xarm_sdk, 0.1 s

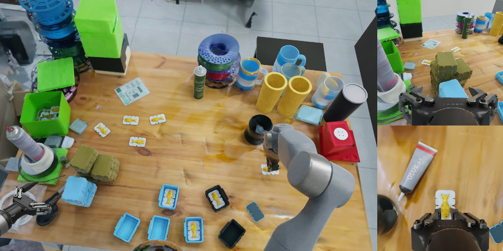R 518 -360 58, 1 -9 -100, -99 -14 0, 21. L 292 454 223, 75 -31 -59, -37 -93 2, 103. Camera 42 -43 1233, 48 3 -88, 10 -99 2
right.set_servo_cartesian([517.6, -359.9, 58.4, -179.9, -5.2, -82.2])
right.set_gripper_position(171)
left.set_servo_cartesian([292.4, 453.8, 222.7, 178.1, -53.7, -20.1])
left.set_gripper_position(850)

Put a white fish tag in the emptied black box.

right.set_servo_cartesian([515.3, -345.8, 57.2, -179.1, -3.3, -84.3])
right.set_gripper_position(0)
